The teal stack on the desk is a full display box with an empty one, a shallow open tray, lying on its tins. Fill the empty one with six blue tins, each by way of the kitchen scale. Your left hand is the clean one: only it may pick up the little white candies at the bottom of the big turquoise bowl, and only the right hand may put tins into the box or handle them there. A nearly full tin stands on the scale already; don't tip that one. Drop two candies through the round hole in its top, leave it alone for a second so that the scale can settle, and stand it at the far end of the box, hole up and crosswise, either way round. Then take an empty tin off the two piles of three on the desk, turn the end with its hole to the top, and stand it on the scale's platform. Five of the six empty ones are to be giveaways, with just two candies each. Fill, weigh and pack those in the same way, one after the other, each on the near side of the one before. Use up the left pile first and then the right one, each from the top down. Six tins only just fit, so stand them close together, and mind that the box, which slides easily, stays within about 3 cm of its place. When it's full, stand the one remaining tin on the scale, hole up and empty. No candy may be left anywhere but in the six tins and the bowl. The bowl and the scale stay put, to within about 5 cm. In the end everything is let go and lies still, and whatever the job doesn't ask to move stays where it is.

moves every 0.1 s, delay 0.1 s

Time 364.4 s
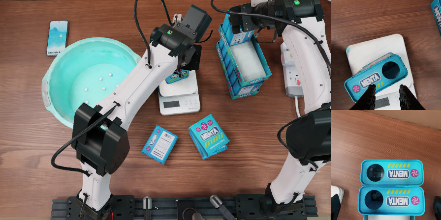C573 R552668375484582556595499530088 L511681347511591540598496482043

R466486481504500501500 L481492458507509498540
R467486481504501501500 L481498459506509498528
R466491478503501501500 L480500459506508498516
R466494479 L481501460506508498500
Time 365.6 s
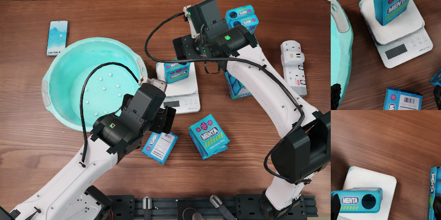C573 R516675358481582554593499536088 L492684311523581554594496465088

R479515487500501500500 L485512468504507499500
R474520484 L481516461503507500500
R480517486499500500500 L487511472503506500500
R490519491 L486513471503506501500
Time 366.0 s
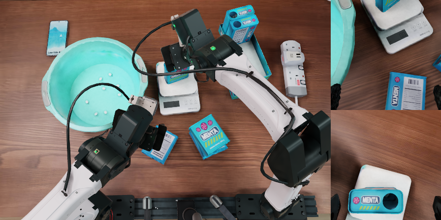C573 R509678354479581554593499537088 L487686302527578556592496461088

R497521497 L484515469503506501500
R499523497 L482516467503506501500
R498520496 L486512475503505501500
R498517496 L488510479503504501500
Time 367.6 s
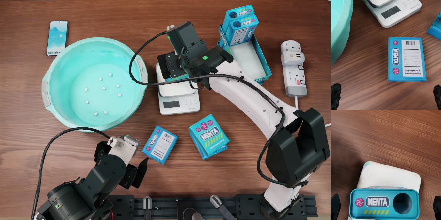C573 R508685354479581554593500536088 L478689283536571561587499451088

R499505498 L498508498
R499503499 L498508498
L498506499
L499504499
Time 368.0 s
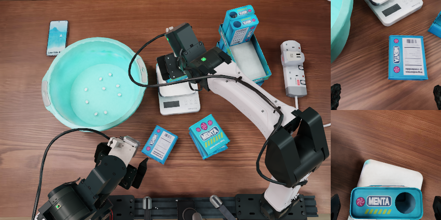C573 R508687353480582554593499536088 L477691283535571561587499451088

L500502500
hold
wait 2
R500508500
R500515500
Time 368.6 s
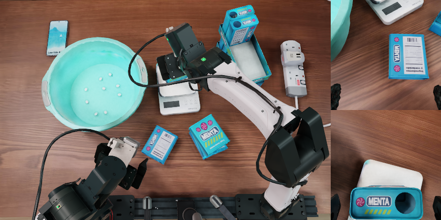C573 R508688354479581555593500536088 L477691283535571561587499451088

R501514499
R501514499
R500511500
R500511500
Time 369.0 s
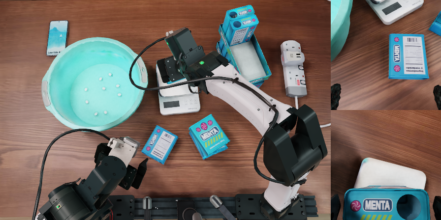C573 R508692353480581554593499536088 L477691283535571561587499451088

R501511499
R501508499
R500506500
R500506500
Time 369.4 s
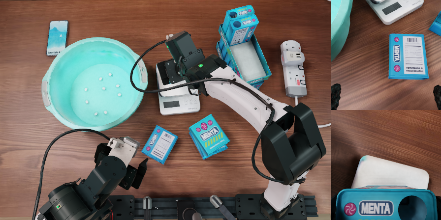C573 R508695353480582554593499536088 L477691283535571561587499451088

R500508500
R500508499
R500505500
hold
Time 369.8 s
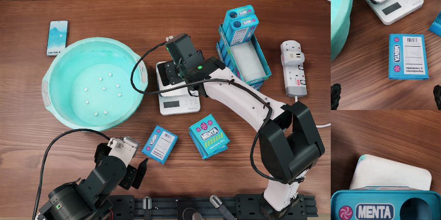C573 R508698353480582554593499536088 L477691283535571561587499451088

hold
hold
hold
R500499500501500500460
R500499500501500500460
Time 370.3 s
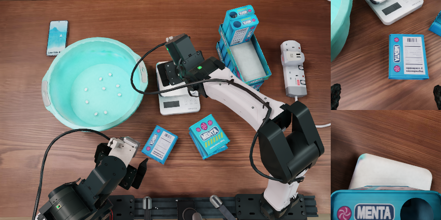C573 R508698353480582554593499536080 L477691283535571561587499451088

R500500500500500500460
R501500499500500500460
R501500499500500500460
hold
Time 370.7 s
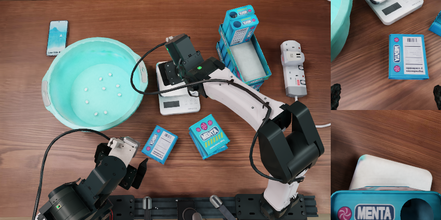C573 R508698353480581555593499536080 L477691283535571561587499451088

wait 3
R502485503501500501490
R504471506503499503490
R505456510504499504490
R503454511505499505490
R507442512506499506490
R513434508506500505490
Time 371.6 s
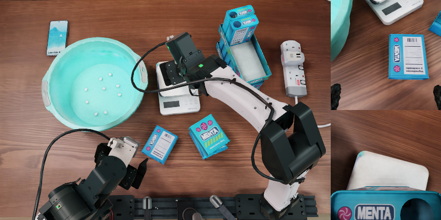C573 R510695352481583552593499536080 L477691283535571561587499451088

R515432508507500505490
R518431510509500506490
R524435509509500506490
R529438508508500505490
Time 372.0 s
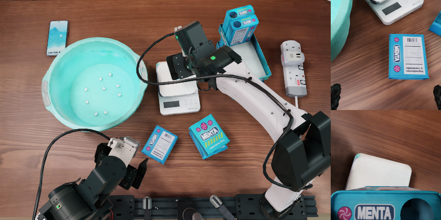C573 R518682352482583553594499534080 L477691283535571561587499451088

R531439508508499505490
R532440507509499505490
R533442506509499505490
R534445505508498504490 L505498502501500499500
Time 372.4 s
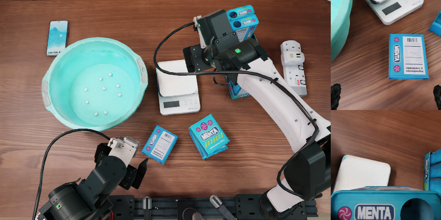C573 R528673353483582555595498531080 L477691283535571561587499451088

R536447506508498504490 L509496504
R536449506509498504490 L511496505
R537452505509498504490 L513507507
R538453504509497503490 L516516509501497500500
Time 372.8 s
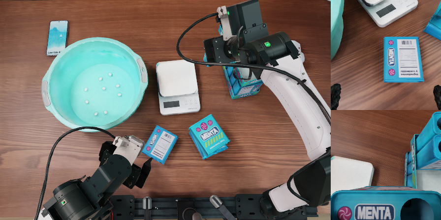C573 R541666354484581557596498529080 L482691284538571560585498448088

R537455504509497503490 L515526508499496502500
R538459506509498502490 L514531508499496503500
R539462508509498502490 L515530510500496501500
R535466507509498501490 L512527509500496501500
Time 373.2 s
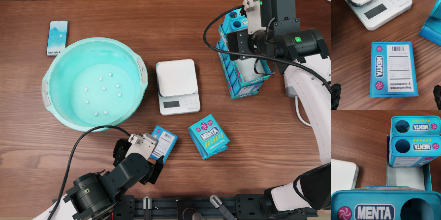C573 R555662356486580559596498526080 L490700287538571559585498447088

R522478509508497501490 L506522505499496502500
R508487509506496502490 L502516503500497501500
R502494509505496502490 L500511503501497500500
R502501508503497502490 L499509503501497500500
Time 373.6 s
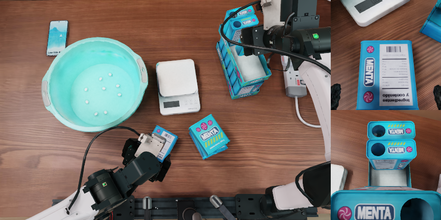C573 R560660359486577562596497527080 L493707288537572559585499448088

R503506507 L499507503501497500500
R503506507 L499505503
R503503505 L499502502
R503502506 L499501502
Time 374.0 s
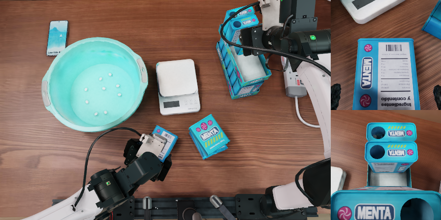C573 R560663360485577562596497527080 L493710288536572559586499448088

R502502507 L499500503502497499500
R502503508 L499500503502497499500
R502505507 L499501503502498499500
R502504506 L499500503
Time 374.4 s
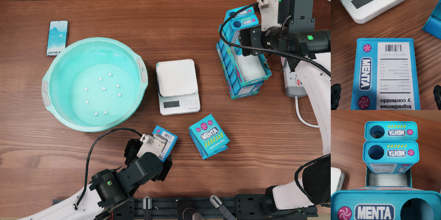C573 R560665361485577562596497527080 L494710289537572559586498449088

R502501505 L499500502
R502498504 L498499502
R502496504 L498498502
R502496504 L498498502
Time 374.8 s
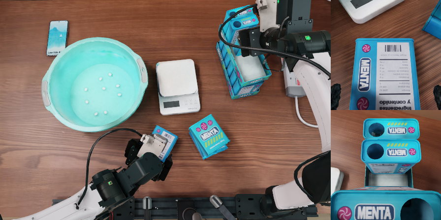C573 R560667361485577562596497527080 L494711289537572559586498449088

R502496504 L498498502
R502496504 L498498502
R501495503 L499499502
R500494503
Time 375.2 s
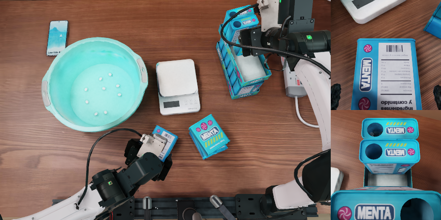C573 R561667361484577561596498528080 L493711289536571560586499449088

R500494503
R500494503
R500494502
R500495502
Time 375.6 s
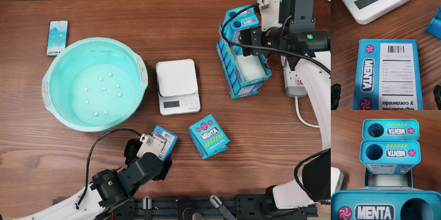C573 R560666362483577562596498529080 L493711289536571561587499450088

R500497501
R500498500
hold
hold
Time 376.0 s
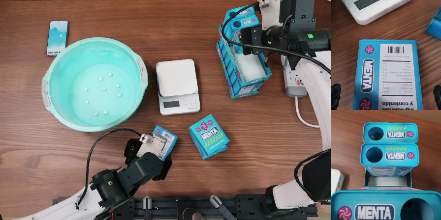C573 R560666362483576562596498529080 L493711290536571561587499450088

R500508505499501500490
R499517510498501500490
R498524512496501499490
R498526510495500499490
R498520508497500499490
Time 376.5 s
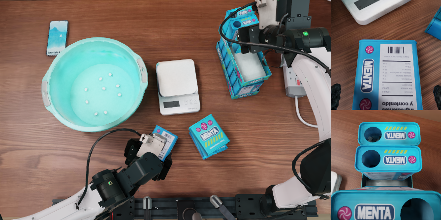C573 R560672366483578560596498529080 L493711290536571561587499450088

R498513507
R498508504
R498510503
R498512503497500500490
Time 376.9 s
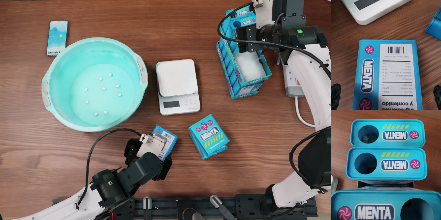C573 R560674368483578561596498529080 L493711290536571561587499450088

R498513503497500499490
R497513503
R497511503
R498507502
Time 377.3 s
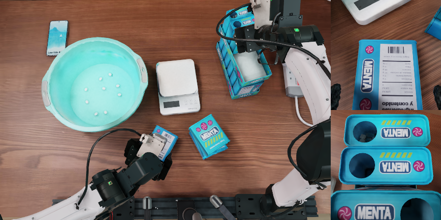C573 R560677369483579559596499529080 L493711290536571561587499450088

R499507501
R499506500
R499505500
R499505500
R499505500
R499504499
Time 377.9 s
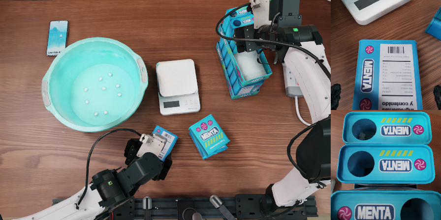C573 R560678370483579559596499529080 L493711290536571561587499450088

R499503499
R499502499
R499502499
R499502499
R499502499
R499502499
R499502499
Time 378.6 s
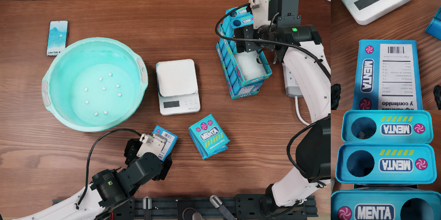C573 R560678370484579559596498529080 L493711290536571561587499450088

R499502499
R499502499
R499502499
R499502499
R500502499 L500502499
R500502499 L500505499
R500502499 L500505498
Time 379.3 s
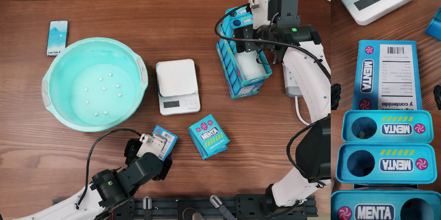C573 R560678370484579559596498529080 L494711290537570561587498450088

R500502499 L499504498
L499502499
hold
L499502500
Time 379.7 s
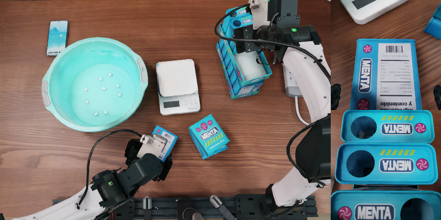C573 R560679370484579559596498529080 L494711289537570561586499450088

hold
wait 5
L499500500500499500500
hold
hold
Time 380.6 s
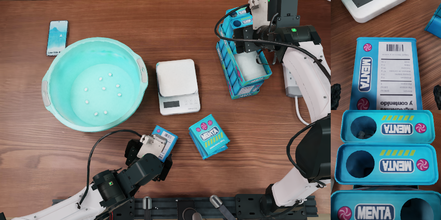C573 R560679370484579559596498529080 L493712289536571561587498450088

hold
hold
R500500500499500500514
R500500500499500500510
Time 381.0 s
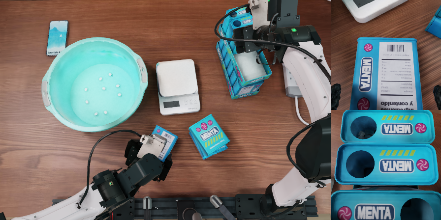C573 R560679370484579559596498529080 L493712289536571561587498451088

R500499500500500500509
hold
R500498500
R500498500
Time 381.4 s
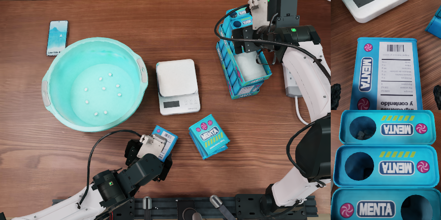C573 R560679370484580558596498529087 L493712289536571561587498451088

R500486501
R500474502
R500458505
R500451505504500501500
R500464504503500501500
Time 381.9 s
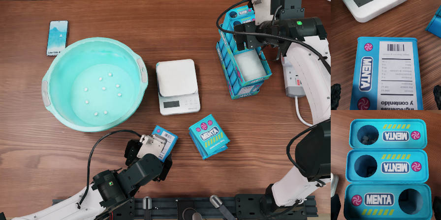C573 R560670369484581557596499529087 L493712289536571561587498451088

R500481504
R500494503
R500498502
R500497502
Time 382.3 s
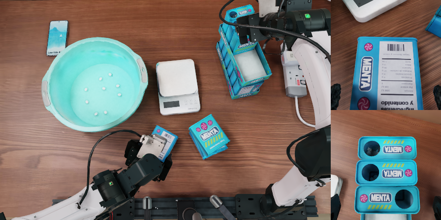C573 R560666369484580558596498529087 L493712289536571561587499451088

R500496502
R500496502
R500498502 L500508500
L500516500
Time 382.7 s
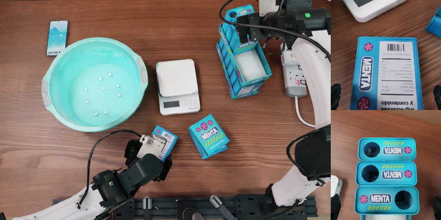C573 R560665370484580558596498529087 L494712289536570561587498451088

L499522500
L498523499
L498517499
L498513499
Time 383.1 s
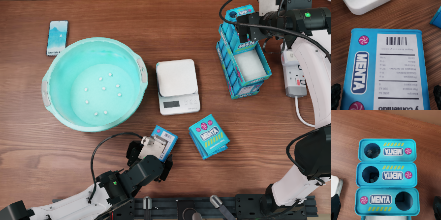C573 R559665370483580558596499529087 L493720289535571560587499451088

L499507500
L500503500
hold
hold
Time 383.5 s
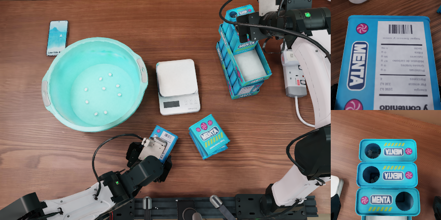C573 R559665370483580558596499529087 L493721289535572560587499451088

hold
hold
hold
hold
